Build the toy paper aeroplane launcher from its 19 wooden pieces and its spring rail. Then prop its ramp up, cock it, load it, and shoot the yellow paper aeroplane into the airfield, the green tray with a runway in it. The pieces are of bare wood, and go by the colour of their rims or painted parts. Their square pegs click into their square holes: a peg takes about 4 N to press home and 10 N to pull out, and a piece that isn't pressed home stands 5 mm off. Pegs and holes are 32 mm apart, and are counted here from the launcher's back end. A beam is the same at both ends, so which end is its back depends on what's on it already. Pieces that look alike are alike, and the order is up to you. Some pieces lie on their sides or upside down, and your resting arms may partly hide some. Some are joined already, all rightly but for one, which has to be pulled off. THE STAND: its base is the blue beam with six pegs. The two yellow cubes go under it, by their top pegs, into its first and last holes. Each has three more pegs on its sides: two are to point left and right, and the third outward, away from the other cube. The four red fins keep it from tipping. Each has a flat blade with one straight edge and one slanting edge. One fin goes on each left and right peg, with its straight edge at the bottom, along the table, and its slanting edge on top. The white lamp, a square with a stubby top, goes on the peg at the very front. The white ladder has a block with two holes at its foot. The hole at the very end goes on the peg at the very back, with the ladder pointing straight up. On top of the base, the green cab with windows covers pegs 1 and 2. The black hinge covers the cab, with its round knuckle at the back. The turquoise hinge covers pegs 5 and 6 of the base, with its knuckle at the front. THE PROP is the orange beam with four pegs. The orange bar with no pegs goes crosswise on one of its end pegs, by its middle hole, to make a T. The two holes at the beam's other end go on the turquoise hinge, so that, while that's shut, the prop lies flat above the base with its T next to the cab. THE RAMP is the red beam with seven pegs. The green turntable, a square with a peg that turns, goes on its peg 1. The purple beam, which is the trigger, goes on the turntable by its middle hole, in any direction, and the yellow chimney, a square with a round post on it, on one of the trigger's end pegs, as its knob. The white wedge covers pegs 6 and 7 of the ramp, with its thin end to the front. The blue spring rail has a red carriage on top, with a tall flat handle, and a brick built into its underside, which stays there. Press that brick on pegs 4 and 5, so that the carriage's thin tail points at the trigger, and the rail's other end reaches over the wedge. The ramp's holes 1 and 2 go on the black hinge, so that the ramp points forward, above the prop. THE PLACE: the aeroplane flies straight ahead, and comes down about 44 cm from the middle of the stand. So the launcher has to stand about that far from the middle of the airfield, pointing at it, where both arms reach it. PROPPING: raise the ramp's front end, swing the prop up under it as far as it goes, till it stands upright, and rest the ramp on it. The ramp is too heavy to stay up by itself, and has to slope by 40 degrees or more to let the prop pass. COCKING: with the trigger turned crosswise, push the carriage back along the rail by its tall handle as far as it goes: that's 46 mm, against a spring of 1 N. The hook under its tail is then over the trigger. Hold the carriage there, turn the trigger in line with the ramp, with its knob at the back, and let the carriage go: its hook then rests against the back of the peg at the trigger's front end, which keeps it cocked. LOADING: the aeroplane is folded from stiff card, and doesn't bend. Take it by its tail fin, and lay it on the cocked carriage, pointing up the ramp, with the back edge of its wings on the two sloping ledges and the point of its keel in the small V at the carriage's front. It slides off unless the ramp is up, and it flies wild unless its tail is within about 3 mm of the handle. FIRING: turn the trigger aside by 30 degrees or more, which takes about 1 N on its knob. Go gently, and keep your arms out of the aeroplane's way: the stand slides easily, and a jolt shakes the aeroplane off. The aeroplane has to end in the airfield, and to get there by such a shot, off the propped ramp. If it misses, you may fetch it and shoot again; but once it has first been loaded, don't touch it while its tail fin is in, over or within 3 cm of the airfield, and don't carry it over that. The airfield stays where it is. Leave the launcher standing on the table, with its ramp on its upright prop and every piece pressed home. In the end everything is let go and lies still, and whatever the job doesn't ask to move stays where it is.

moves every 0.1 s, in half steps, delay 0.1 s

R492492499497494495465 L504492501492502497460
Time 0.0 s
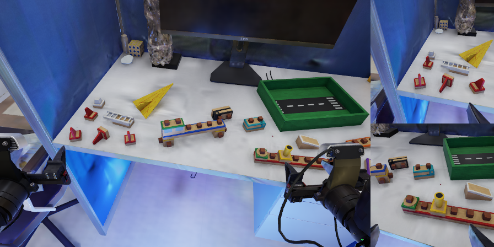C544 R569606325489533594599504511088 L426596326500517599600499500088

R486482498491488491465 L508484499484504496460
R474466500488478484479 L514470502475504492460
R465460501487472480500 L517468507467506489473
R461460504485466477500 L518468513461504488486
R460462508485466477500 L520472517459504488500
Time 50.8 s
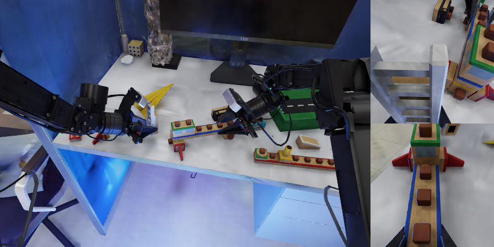C544 R526625367416550480477499597031 L479623366578547541553485416031

L519500458528512490490
L517500466524510492490
L514504472519510493490
L512502478515508494490
L516500490513506496490
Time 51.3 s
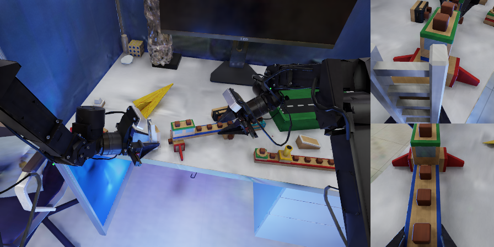C544 R526625367416550480477499597031 L482626356583537542547494412031

L518502499510506498490
L518504501508504499490
L516504502506502499490
L514504504506502501490
L514504504506502501490
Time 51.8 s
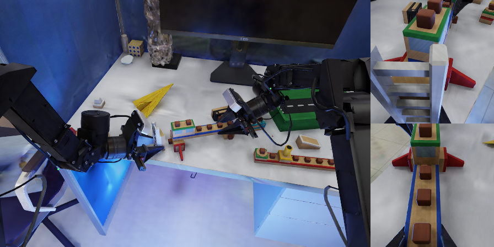C544 R526625367416550480477499597031 L485628356584536541545497411031

L512504504506502499490
L508502501506502499490
L504496501
L502494500
L502494500
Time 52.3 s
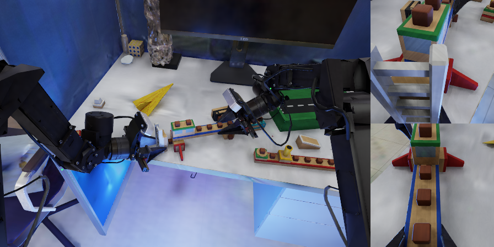C544 R526625367416550480477499597031 L486629356584536541545498411031

L502496500
hold
hold
hold
hold
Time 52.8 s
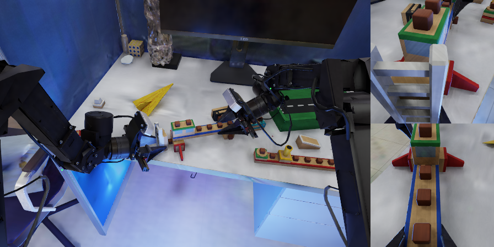C544 R526625367416550480477499597031 L486628357584534542545500410031

R502506500 L508506499500504500490
R504510501501500496490 L516512502500506498490
R504510501 L515508506
R504510501 L509502509
R502508498 L502500512500498500490
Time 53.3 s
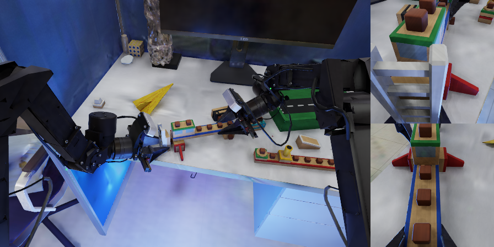C544 R526625367416550480476499597031 L489629357586533540542501409031

R503508496498498498490 L498498516
R501510494 L494494523502494500490
R499510492 L494492527504492501490
R498510490496498497490 L493490529506496501490
R498510490494498497490 L493486533508500501490
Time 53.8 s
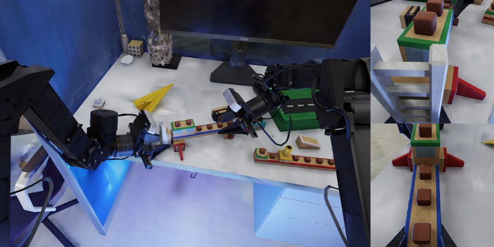C544 R526625367416550481477499597031 L489629359586533540542501409031

R496508487494498497490 L500486524506512501490
R494508487496496497490 L502488514506520501490
R494508487496496497490 L503492505504520501490
R494508487496496497490 L502496498502514500490
R494508487496496497490 L501500494502512500490
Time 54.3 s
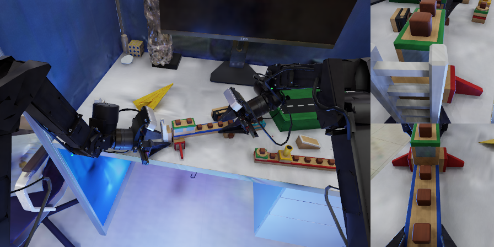C544 R526624368415550481478499597031 L490629361590533529530501405031

R496510489496496497490 L501502494500512500490
R498508490 L501502492498512502490
R499508494 L502502490498508502490
R498506498 L501502492
R500506500 L501502494
